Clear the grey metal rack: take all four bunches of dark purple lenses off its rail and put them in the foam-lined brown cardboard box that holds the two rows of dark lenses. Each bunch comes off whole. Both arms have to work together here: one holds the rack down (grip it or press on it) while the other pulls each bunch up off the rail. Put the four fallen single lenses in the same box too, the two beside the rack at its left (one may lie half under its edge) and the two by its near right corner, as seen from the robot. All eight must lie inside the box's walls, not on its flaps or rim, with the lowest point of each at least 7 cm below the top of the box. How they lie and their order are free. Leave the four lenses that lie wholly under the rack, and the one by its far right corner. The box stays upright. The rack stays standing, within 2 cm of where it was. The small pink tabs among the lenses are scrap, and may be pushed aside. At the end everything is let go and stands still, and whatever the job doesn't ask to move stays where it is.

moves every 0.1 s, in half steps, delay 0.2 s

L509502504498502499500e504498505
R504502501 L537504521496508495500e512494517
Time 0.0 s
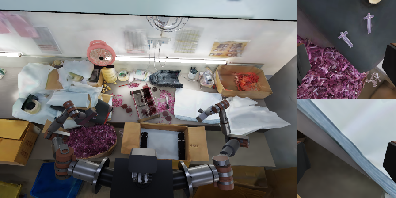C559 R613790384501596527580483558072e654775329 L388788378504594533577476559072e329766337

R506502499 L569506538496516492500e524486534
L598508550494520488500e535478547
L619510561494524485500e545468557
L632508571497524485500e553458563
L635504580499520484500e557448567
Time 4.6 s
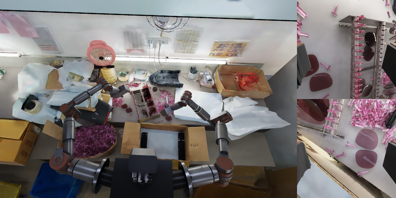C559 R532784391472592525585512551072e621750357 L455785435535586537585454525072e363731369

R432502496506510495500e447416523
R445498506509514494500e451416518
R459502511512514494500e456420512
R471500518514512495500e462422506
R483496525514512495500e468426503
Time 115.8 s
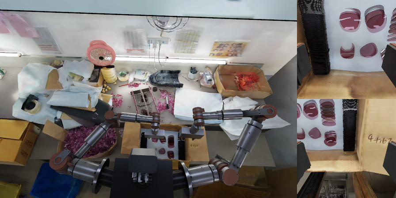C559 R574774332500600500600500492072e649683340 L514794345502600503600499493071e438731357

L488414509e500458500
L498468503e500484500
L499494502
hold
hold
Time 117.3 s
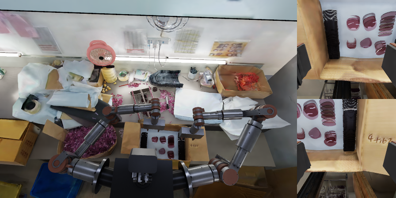C559 R574774332500600500600500492072e649683340 L512774348500600500600500491071e438720358

hold
hold
hold
hold
hold
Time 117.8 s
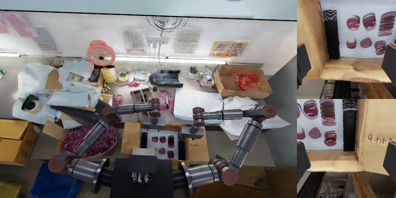C559 R574774332500600500600500492072e649683340 L512774348500600500600500491071e438720358

done
